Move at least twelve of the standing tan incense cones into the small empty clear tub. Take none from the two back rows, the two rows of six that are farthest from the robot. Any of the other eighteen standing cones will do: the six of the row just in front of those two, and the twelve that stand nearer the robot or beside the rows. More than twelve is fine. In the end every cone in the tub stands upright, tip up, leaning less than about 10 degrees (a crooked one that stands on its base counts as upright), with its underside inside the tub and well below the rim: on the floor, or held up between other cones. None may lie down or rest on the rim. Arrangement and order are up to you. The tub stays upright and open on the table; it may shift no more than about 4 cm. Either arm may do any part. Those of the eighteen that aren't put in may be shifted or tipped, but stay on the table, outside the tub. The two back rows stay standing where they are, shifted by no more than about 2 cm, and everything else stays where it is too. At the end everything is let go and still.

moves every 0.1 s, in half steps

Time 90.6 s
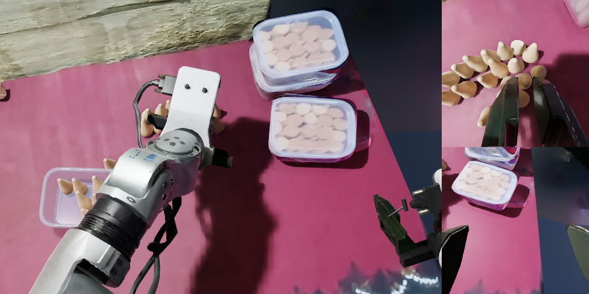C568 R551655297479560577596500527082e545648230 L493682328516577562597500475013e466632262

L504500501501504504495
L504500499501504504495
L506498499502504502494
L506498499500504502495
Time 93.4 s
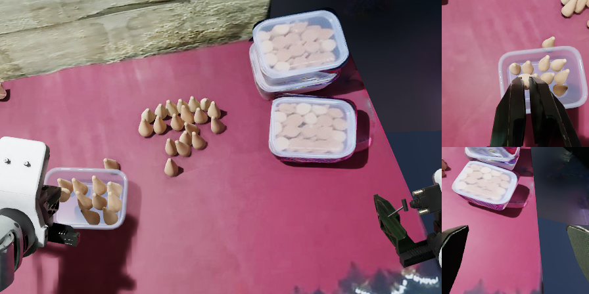C568 R551655297479560577596500527082e545648230 L450670301511577562598501482006e429635234

L495496503
L495498503
L495498503
L495498503
L496498501
L496498501
L496498501
L496498501
L496498501
L496498501
L496500501
L496500501
hold
L494514501
L491526502
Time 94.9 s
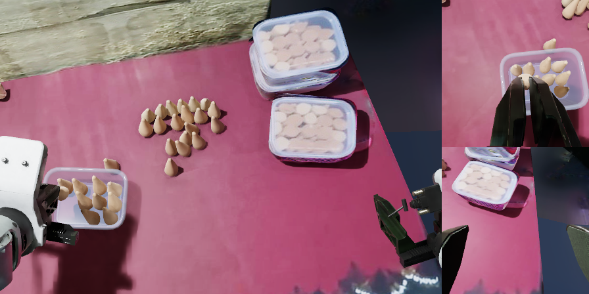C568 R551655297479560577596500527082e545648230 L449670301510577563598501483006e429635234

L493540503
L498546502
L500542498
L498538498500498500500
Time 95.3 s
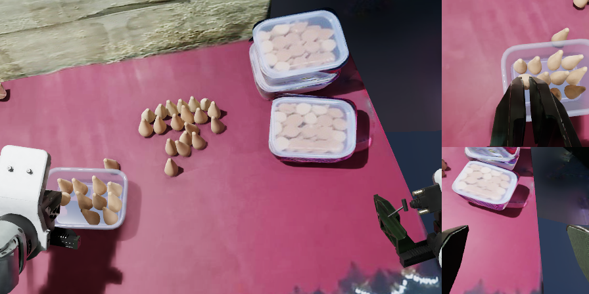C568 R551655297479560577596500527082e545648230 L448677301510577563599501483006e429636233

L502530498
L502524500
L502516500
L502512498
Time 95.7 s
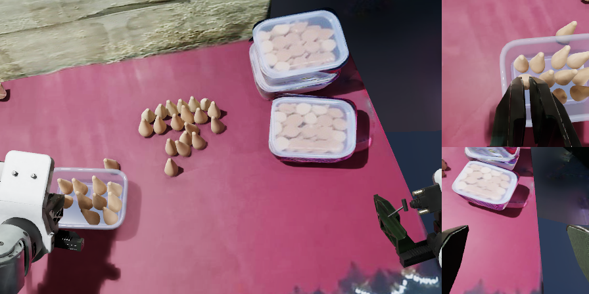C568 R551655297479560577596500527082e545648230 L448680302509577564599501484006e430638232

L502508498
L502506498
L502506498498500500514
L502504498498500500509
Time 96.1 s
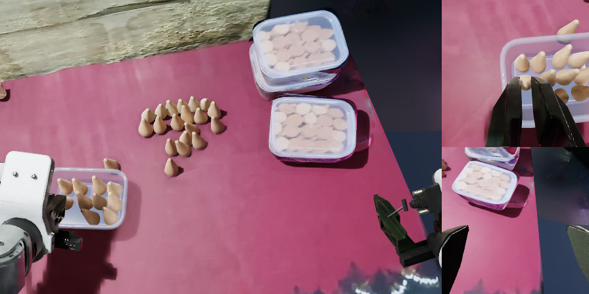C568 R551655297479560577596500527082e545648230 L448681302509577563599501484012e430638232

L504504499
L504504499
L504504499
L505502497
L509492498
L515482499
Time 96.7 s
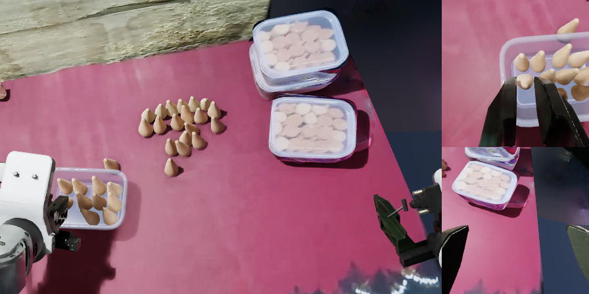C568 R551655297479560577596500527082e545648230 L448680301509577563599502484015e431638233

L528468502496500499500
L539458507
L565470513490500498500
L580486518485500501500
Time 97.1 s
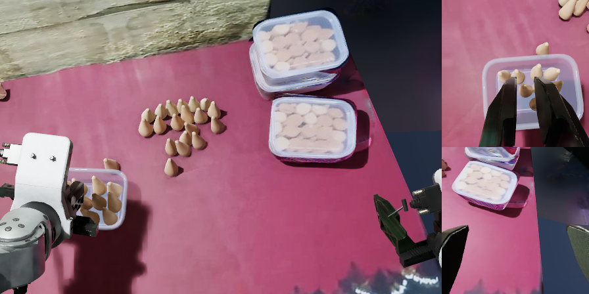C568 R551655297479560577596500527082e545648230 L456673305508578562599501486015e435639239

L595502523481500502504
L600514522479500503500
L596520521479498503500
L589522522480498506500
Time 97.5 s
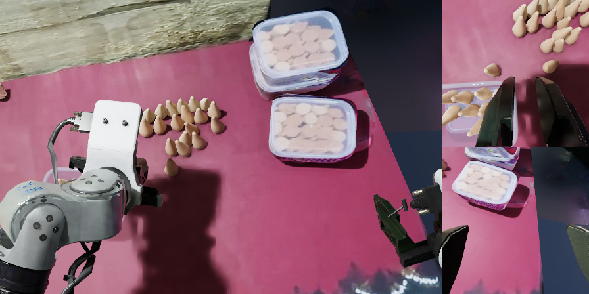C568 R551655297479560577596500527082e545648230 L474673311508584554599499487018e448640251

L566524515485500505500
L546520512490500506500
L523514505495500505500
L516504504
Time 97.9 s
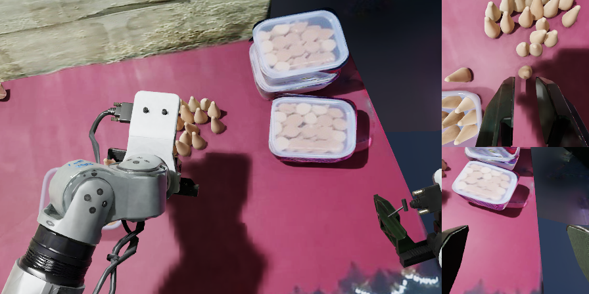C568 R551655297479560577596500527082e545648230 L481677312506587549599500488018e456638256

L508498502
L510496502
L512494503
L512494503
L510494502
L512494503
L512494503
L512494503
L512494503
L512494503
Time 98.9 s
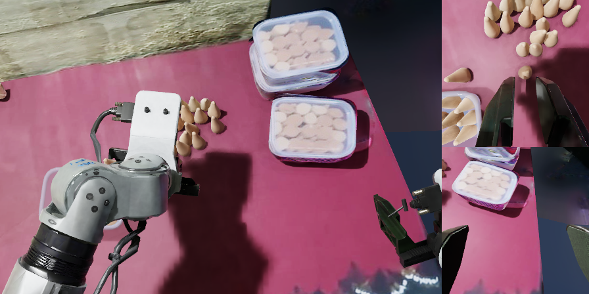C568 R551655297479560577596500527082e545648230 L482677312505587549599501488018e456638256

L508496502
hold
hold
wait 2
L501510506
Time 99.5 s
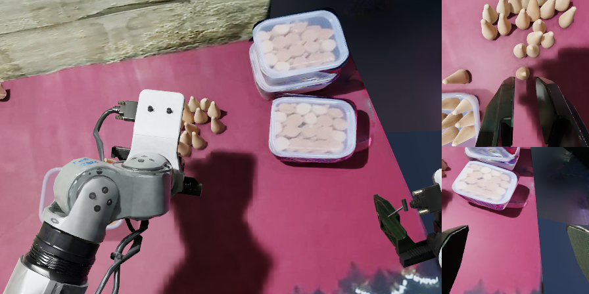C568 R551655297479560577596500527082e545648230 L482677313506587549599501487018e456638257

L501520513
L499528512
L498530510
L499526506
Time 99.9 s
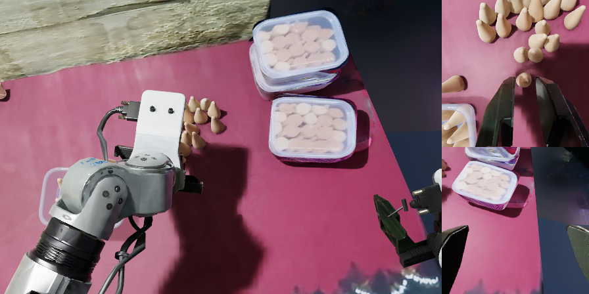C568 R551655297479560577596500527082e545648230 L482681314505587549599501487018e457637257

L500520502
L500510500
L500504500
L500504498500500500494
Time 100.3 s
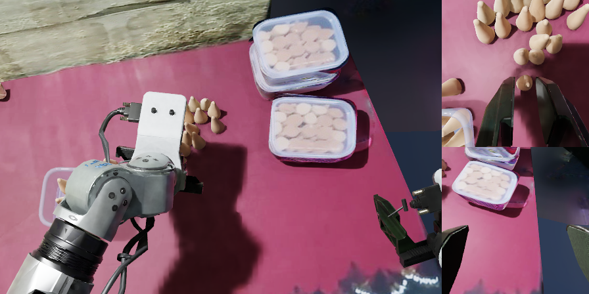C568 R551655297479560577596500527082e545648230 L482682315505587549599501487017e457637257

L498504498500500500494
L500502498500500500491
L500502498500500500492
L498502498500500500494
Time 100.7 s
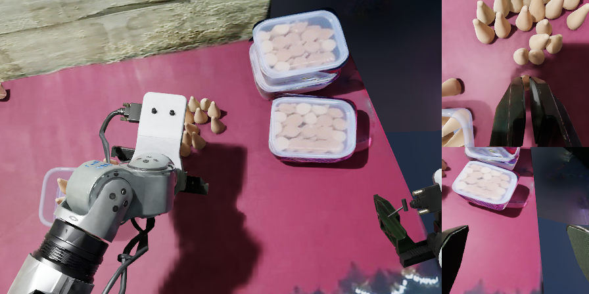C568 R551655297479560577596500527082e545648230 L483682315505587549599501487006e457637257

L498502498500500500495
L500502498498500500495
L498502498498500500495
L498494498498500500504
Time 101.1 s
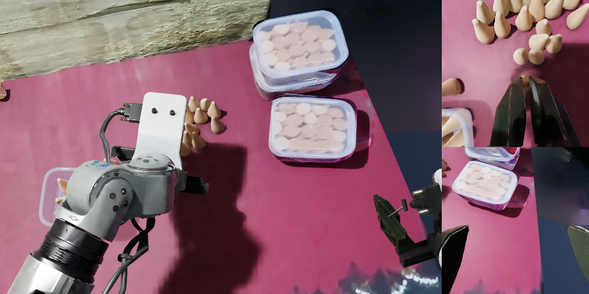C568 R551655297479560577596500527082e545648230 L483683315505587549599501487006e457637257

L498482498
L498466500
L502454500
L502452500
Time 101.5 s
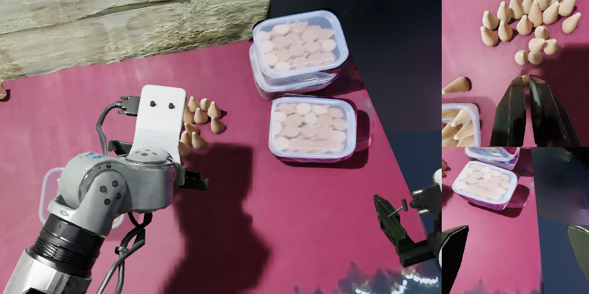C568 R551655297479560577596500527082e545648230 L482677315504587549599502487006e457636258

L502452498
L497458497
L492462492
L478472487500504498500
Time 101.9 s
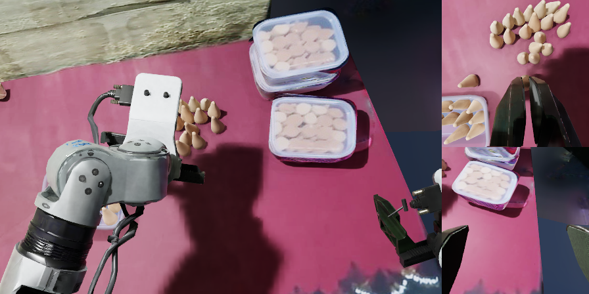C568 R551655297479560577596500527082e545648230 L481670314505587549599502487006e456635259

L465480482500506498500
L442492468500510498500
L425496459499514496500
L410494453501516496500e400488453
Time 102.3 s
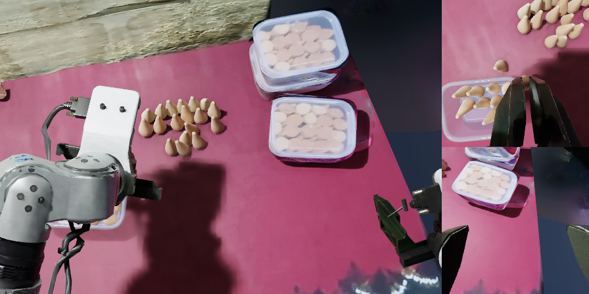C568 R551655297479560577596500527082e545648230 L468669309506587549598503483006e446636254

L409492451501518496500e394472443
L415496448501518496500
L429502449500520492500
L438500468501512496500
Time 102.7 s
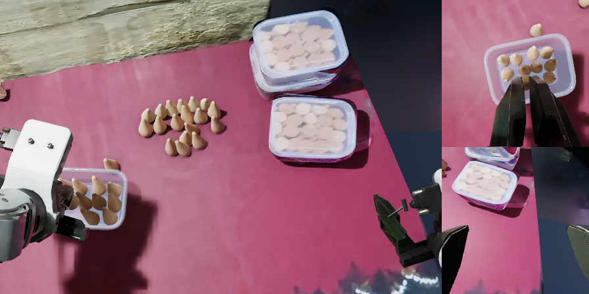C568 R551655297479560577596500527082e545648230 L452670299512588546596501472006e430631244

L451496483504508499500
L477496493e476476478
L484496498e484482488
hold
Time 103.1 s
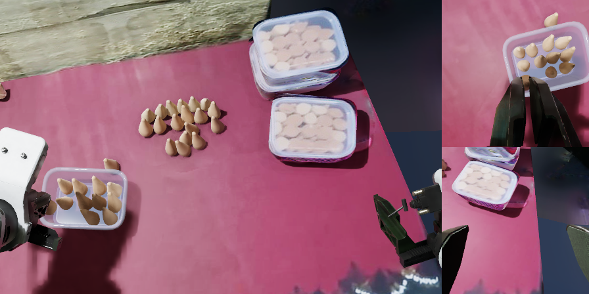C568 R551655297479560577596500527082e545648230 L447670298513587548595503469006e426627240

hold
L496498499
L496498499
L496498499
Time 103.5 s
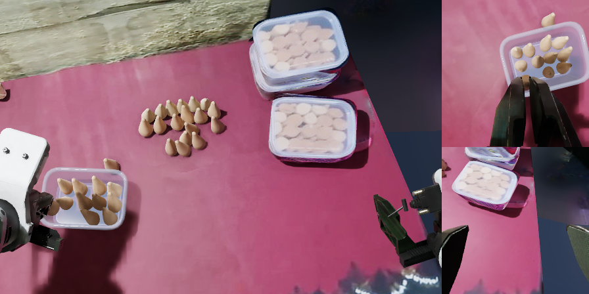C568 R551655297479560577596500527082e545648230 L448670298514587547595502469006e426627240

L494498499
L494498501
L494500501
L496500499
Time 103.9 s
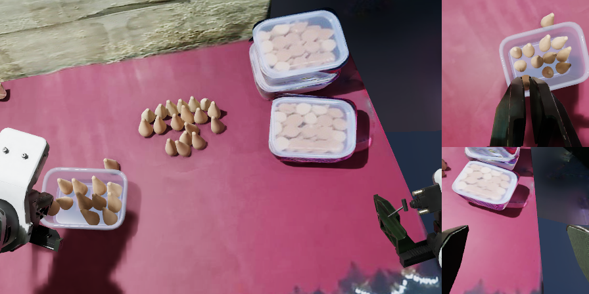C568 R551655297479560577596500527082e545648230 L448669298514587547595501469006e426627240

L494500501
L494500501
L494512499
L490524498
L490538498
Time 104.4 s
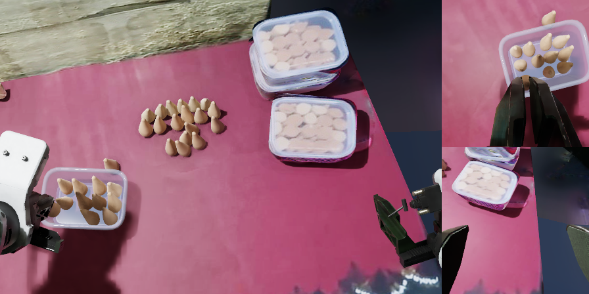C568 R551655297479560577596500527082e545648230 L448672298515587547595501469006e426627239

L494544501
L494542501
L492538500
L494530499
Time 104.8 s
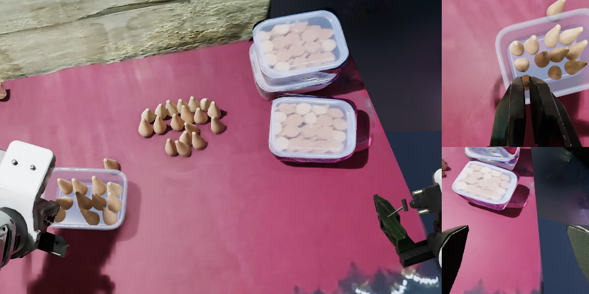C568 R551655297479560577596500527082e545648230 L448678298515587548595501469006e427630238

L496524499
L496518499
L496514499
L497508497
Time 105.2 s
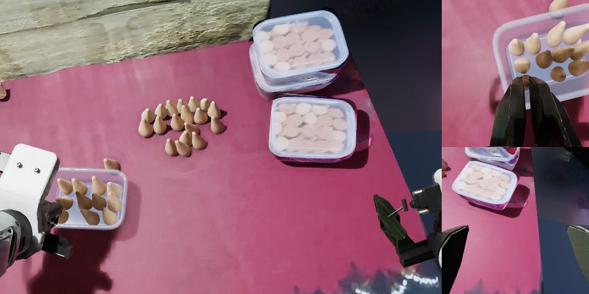C568 R551655297479560577596500527082e545648230 L448681298515587548595501469006e427631238

L497504497
L495504497500500500514
L497504497498500500507
L494502499
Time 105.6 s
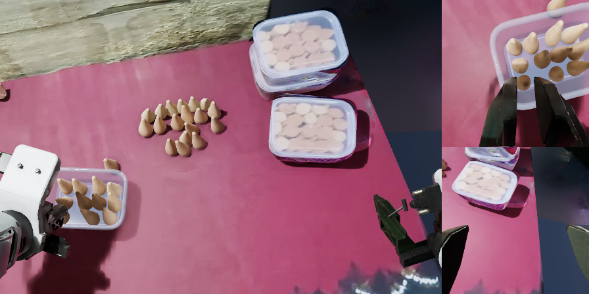C568 R551655297479560577596500527082e545648230 L448681298516587548595500469014e427631238

L492502498
L495502497
L494502499
L494502499
L493492496
L493482494
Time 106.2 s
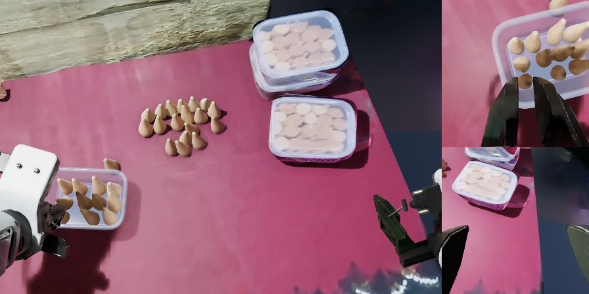C568 R551655297479560577596500527082e545648230 L448680298515587547595500469013e427630238

L500466498
L506456499502500500500
L522468511504500499500
L534484520507502497500
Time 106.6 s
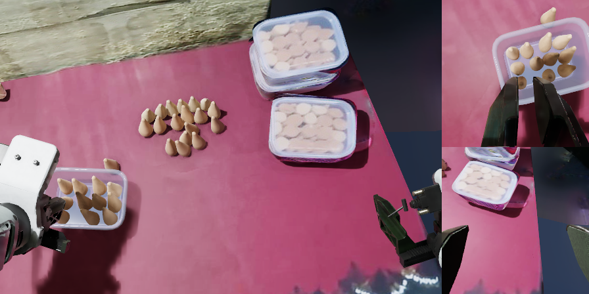C568 R551655297479560577596500527082e545648230 L451674299516586549595501469013e428630240

L563496539509502496500
L581502549511504496500
L597504561513504497500
L598506565515504499500
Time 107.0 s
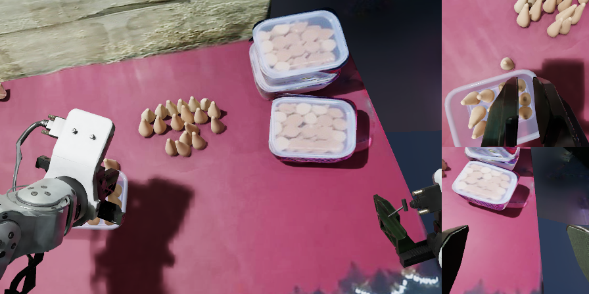C568 R551655297479560577596500527082e545648230 L468673309522581555594498465013e437634248

L603508570515504499500
L601508572516504502500
L595514569516504502500
L588518565514504501500
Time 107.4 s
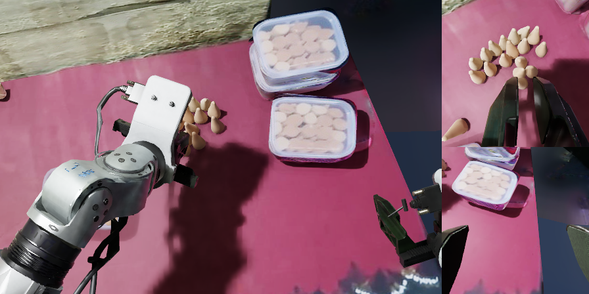C568 R551655297479560577596500527082e545648230 L489674321527574561592499461013e452635257

L565522549512502501500
L543522538510500502500
L516514520505500503500
L506504512
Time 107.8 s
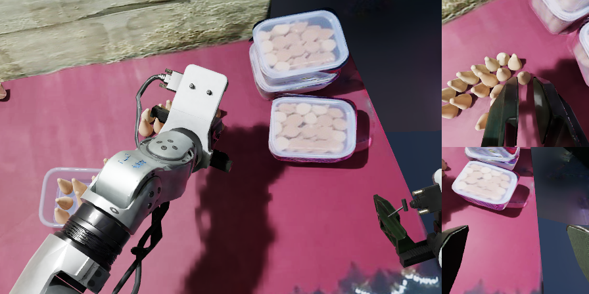C568 R551655297479560577596500527082e545648230 L496677327527572564592500461013e461633261

L499498504
L503496503
L505496503
L505494503
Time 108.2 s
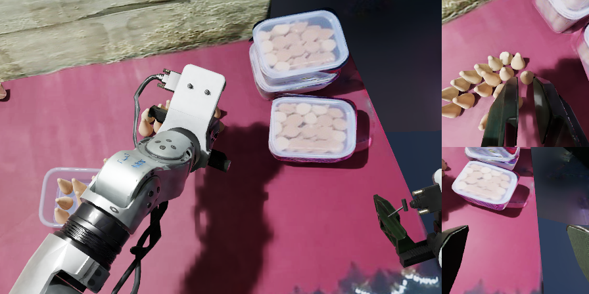C568 R551655297479560577596500527082e545648230 L495677327527572564592500461013e461633261

L506494501
L506494501
L506494501
L506496501
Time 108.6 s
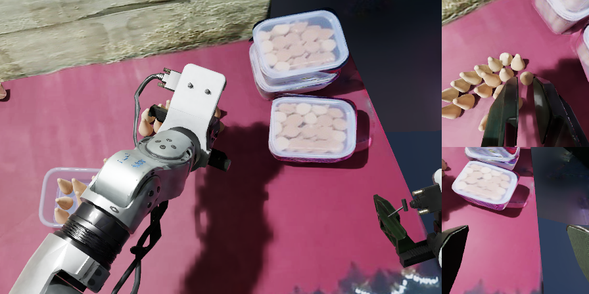C568 R551655297479560577596500527082e545648230 L496677327527572564592500461013e462633261

L504496501
L504496501
L504496501
L508506508502490500500
L511516515502480500500
L506524518502476500500
L496524518503480503500
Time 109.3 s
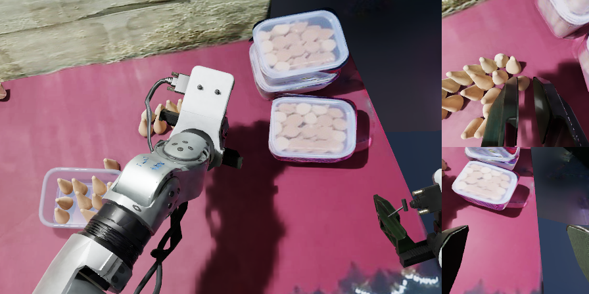C568 R551655297479560577596500527082e545648230 L498680329521571567596500470013e466633261

L495520511503488503500
L498520502
L497520493
L498518489495502503500
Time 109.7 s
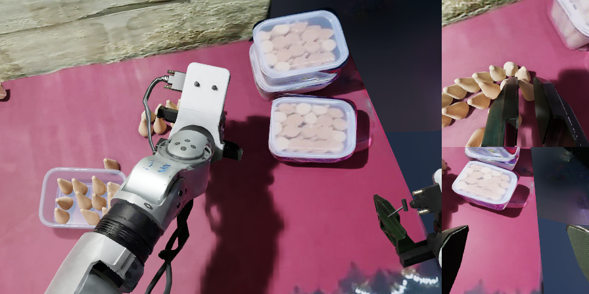C568 R551655297479560577596500527082e545648230 L496681332517569571597501476013e469632262

L503516488493504503495
L505514487493504503495
L505516487493504503494
L507514485493504503495
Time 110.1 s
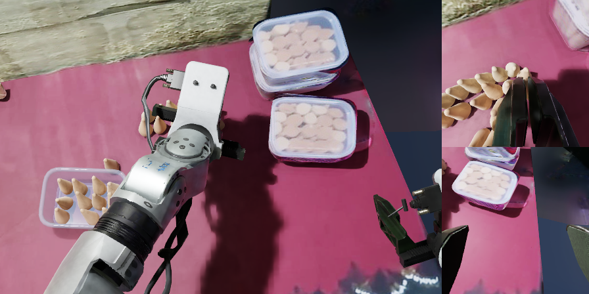C568 R551655297479560577596500527082e545648230 L496680332517569571597501476002e469632262

L507516485493504503500
L505516485493504503500
L505516485493504503500
L505516485493504503500
L505506487493502503500
L505496485493502503500
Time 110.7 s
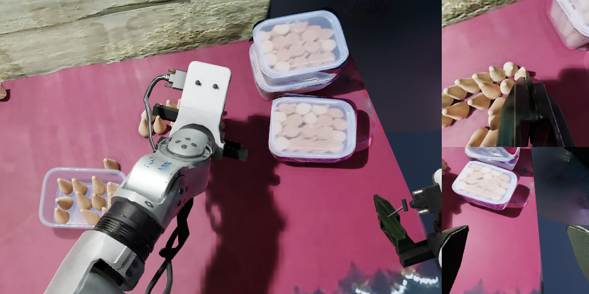C568 R551655297479560577596500527082e545648230 L497680331517570570597502475000e469632262

L505480487496504501500
L504466491
L504454493
L501452488498500498500
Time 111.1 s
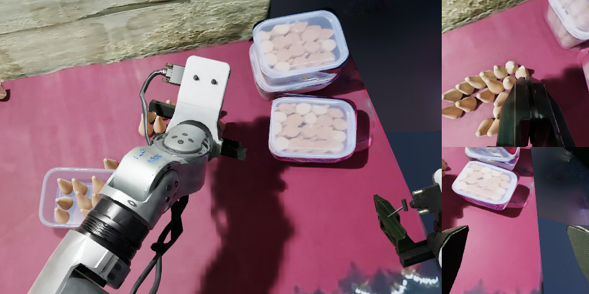C568 R551655297479560577596500527082e545648230 L496675330517571569597502474000e465633261

L484458478498498500500
L474462472498496498500
L449472454500494498500
L431478441500492498500
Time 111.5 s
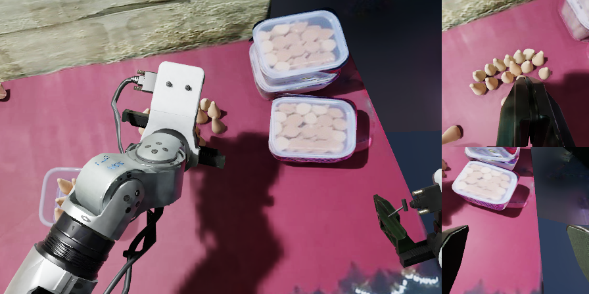C568 R551655297479560577596500527082e545648230 L486671324513572568598502479000e456636257

L415480430503488497500
L410480426505488497500
L404480425505488497500
L402480427505486497500
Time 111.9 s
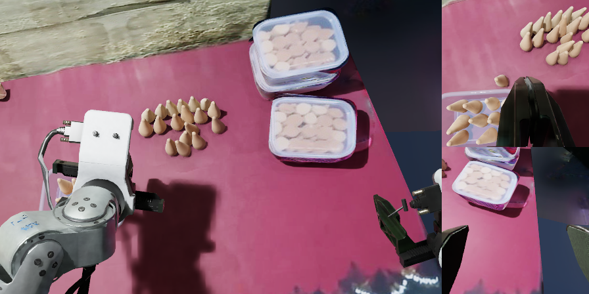C568 R551655297479560577596500527082e545648230 L468671309506573569599503489000e442642243

L407484430505486495500
L410488435505486495500
L432488454505490495500
L453488471505492497500
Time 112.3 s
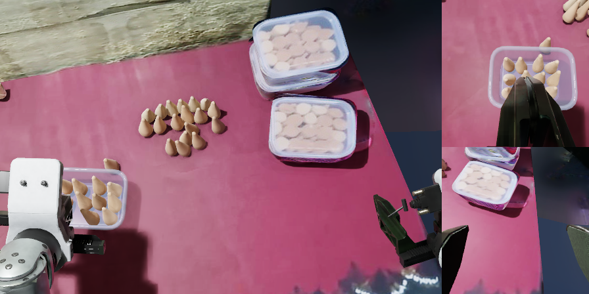C568 R551655297479560577596500527082e545648230 L452670298501572569600502496000e433641230

L476492488505496497500
L489496493
L494498499
L495502497
